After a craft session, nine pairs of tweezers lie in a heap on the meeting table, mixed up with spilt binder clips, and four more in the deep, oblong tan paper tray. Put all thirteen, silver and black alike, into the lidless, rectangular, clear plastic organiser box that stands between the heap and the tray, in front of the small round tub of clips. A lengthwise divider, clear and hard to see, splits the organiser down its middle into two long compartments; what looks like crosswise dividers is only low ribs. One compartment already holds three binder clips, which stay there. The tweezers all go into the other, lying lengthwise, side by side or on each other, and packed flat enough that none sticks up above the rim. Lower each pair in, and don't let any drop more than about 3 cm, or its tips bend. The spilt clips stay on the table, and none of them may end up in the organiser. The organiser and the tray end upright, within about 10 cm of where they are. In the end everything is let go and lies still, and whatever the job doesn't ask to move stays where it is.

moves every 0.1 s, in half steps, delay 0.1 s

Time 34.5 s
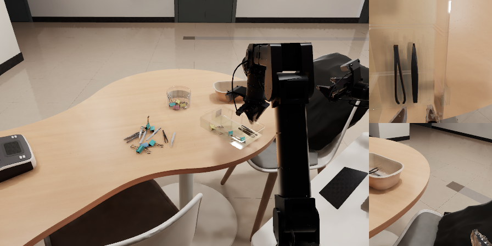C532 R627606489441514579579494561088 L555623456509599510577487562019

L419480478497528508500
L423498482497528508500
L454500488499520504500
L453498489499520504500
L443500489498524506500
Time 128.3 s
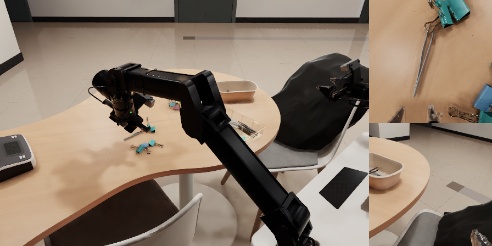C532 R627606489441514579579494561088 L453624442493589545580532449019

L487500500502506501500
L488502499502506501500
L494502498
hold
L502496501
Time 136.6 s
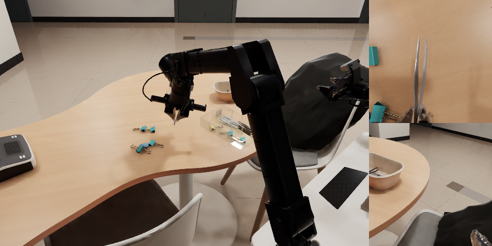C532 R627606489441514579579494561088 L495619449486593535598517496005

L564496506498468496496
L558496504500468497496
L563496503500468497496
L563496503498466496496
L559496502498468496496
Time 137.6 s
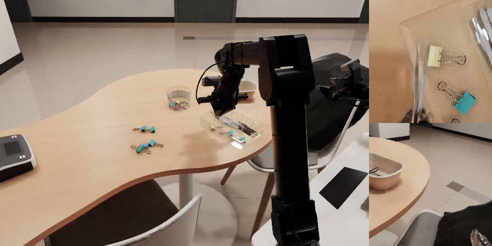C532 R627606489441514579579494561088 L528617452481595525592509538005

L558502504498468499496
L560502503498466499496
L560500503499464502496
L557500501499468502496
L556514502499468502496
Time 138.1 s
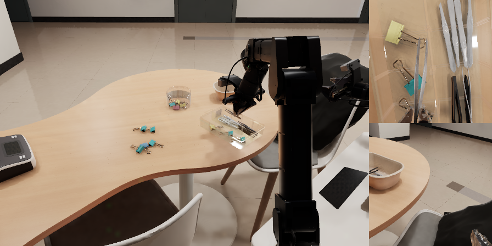C532 R627606489441514579579494561088 L543617454479596520583507556005

L549524502499468502496
L537526501499472504496
L518528499501482506496
L500530500501490506496
L492530504501494506496
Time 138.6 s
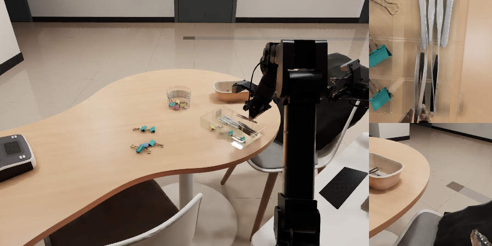C532 R627606489441514579579494561088 L555624455477596515572506569005

L490526503502496507496
L490520503502498507496
L490516503501498506496
L492514504502498507496
L492518501501498506496
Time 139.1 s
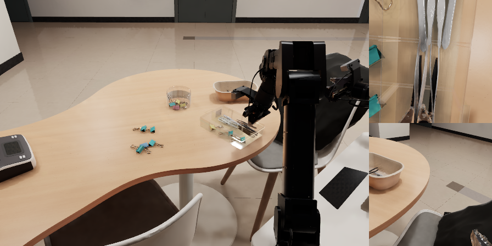C532 R627606489441514579579494561088 L555628455477596515572506569005

L489518502501498506496
L490514503501498506496
L492508501501498506496
L492504501501498506496
L492502501501498506496
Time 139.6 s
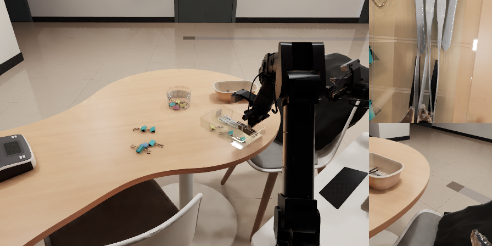C532 R627606489441514579579494561088 L555631455477596515572506570005

L492502501501498506496
L490502500501498506496
L490502500501498506496
L493502500
L494500501
L493500500
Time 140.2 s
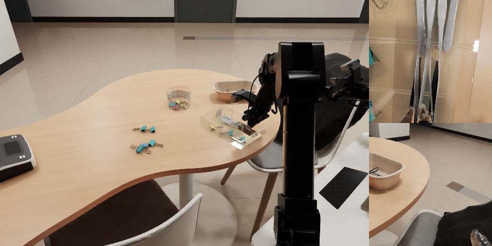C532 R627606489441514579579494561088 L554631455476596515571507570005

L496500499
hold
hold
L496500499
L496500499
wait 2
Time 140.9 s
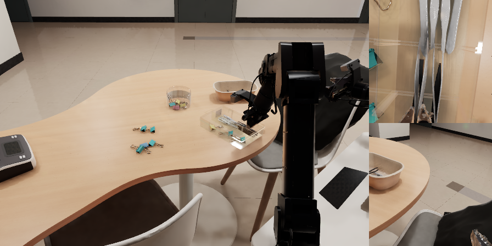C532 R627606489441514579579494561088 L554631455475596515571508570005

L499500502499500502514
L500500500500500500510
R474504511492498494460 L502470494500500500506
R447510523483496487460 L503440490
R456494522489498494460 L502440491
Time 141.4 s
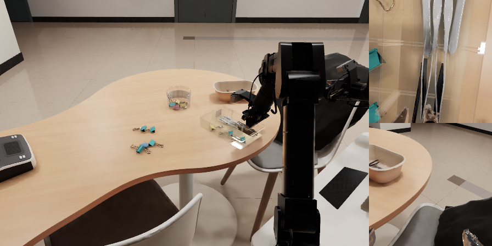C532 R624609490440522577578493562064 L554629454474596514571509570014

R455484523491498498466 L484448478
R447494527485496493478 L468458460
R438500528481494488492 L455452453500502497500
R438500525480494490500 L450460454
R439504524480494490500 L448474453
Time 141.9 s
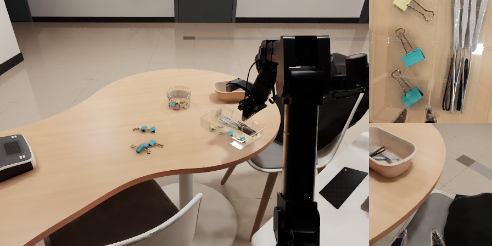C532 R611610497441538571575494565021 L547617448474595516570507571014

R440512522480494487500 L448482453498504496500
R460510512484494491500 L466486472
R460510512484494491500 L466484472
R451512518481494488500 L459484464501504496500
R443512522478492489500 L447480457
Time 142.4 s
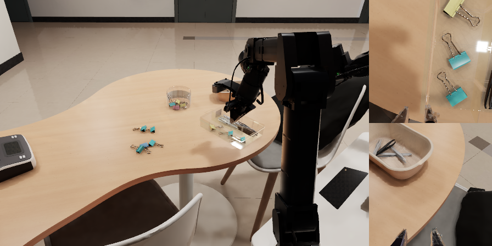C532 R597611503443554562572497570021 L534613437476596514570507571014

R463510512484494491500 L463484472
R464510511483494489500 L466486472502506497500
R454512518480494487500 L459484464502506494500
R444512520477492487500 L444478458
R467512510483494489500 L466486472
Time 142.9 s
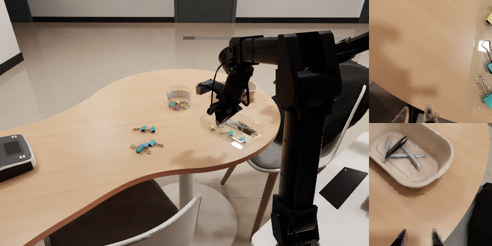C532 R585613509445567550567501574021 L521609428478596515570505572014

R467512510483494489500 L470488470
R455512516478492489500 L461486462501506496500
R445512519477492487500 L445480453
R468512509483494489500 L466486469
R470512507483494489500 L470488470501506496500
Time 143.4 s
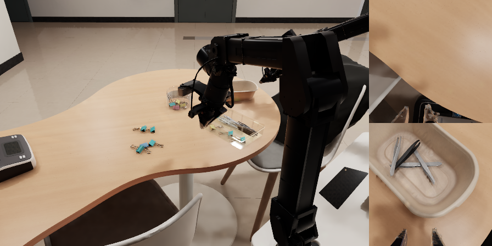C532 R575615513448576538564506577021 L511606420478596516570504572014

R456512512478490489500 L461488462501506496500
R447512517477490487500 L447484454
R470512507481492488500 L467488470
R471512505481492488500 L471494473501506496500
R462510511480492490500 L465494471502506494500
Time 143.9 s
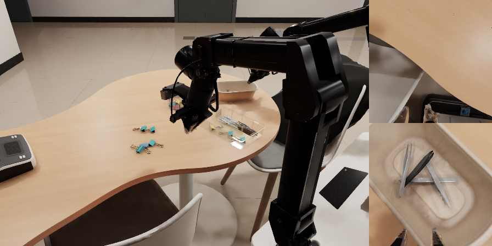C532 R562617518453585523560512579021 L500604410481597516571503571014

R462512511480492490500 L459494468
R475512503480492490500 L470496477
R490506497488494493500 L487498490502506497500
R492504497489496494500 L491500496
R487502500489496494500 L488500493
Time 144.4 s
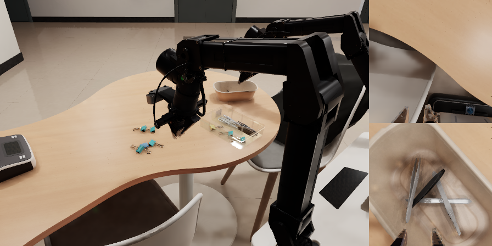C532 R555619522456589513557517580021 L493603404481597516571502571014

R487504500489494494500 L486502492
R492506497489496494500 L489500494
R495504496491496496500 L491500498
R495502496492496497500 L491500498
R495502496492496497500 L490500497
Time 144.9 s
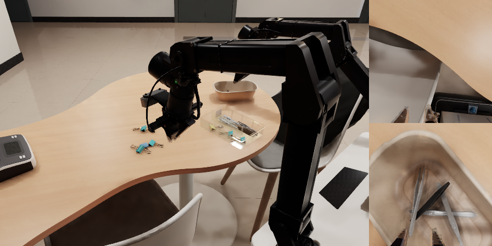C532 R550620524458590507556520581021 L489604401482597515571502571014

R494502498491496496500 L488500499
R499502494492498497500 L495500504
R508506489494498495500 L500498507
R506500492 L501498508
R505494494 L501498508
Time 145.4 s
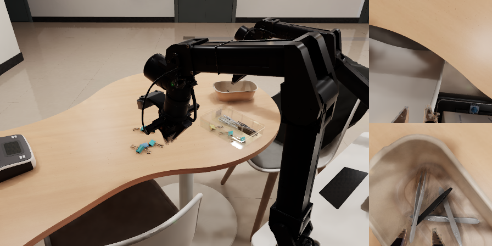C532 R549621524459591504555521581021 L488605400482597515571502571014

R505498494 L501498508
R505500494 L502498507
R505500494 L502498507
R505500494 L501498506
R505500494 L501498506
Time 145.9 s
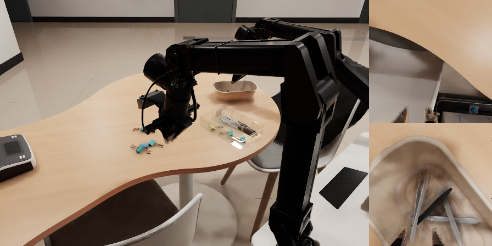C532 R549620524459591504555521581021 L488604400482597516571501570014

R505498494 L502498504
R504498495 L502498504
R504498495 L501498506
R503498492 L501498506
R503500492 L502498504
R505500494 L502498504
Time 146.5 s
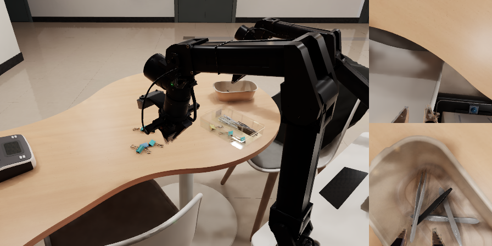C532 R549620524459591504555521581021 L488604400482597516571501570014

R505498494 L501498506
R504498495 L501498506
R502494497 L502498504
R502492497 L502498504
R504494495 L501498506
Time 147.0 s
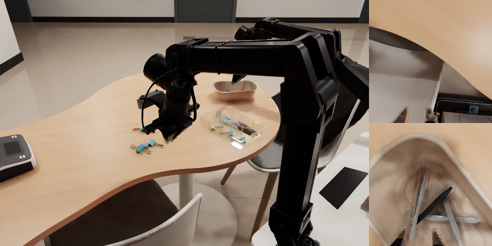C532 R549620524459591504555521581021 L488604400482597516571501570014

R505498494 L501498506
R505500494 L502498504
R502494494 L502498504
R501492496 L502498504
R502492497 L502498504
R504494495 L502498504
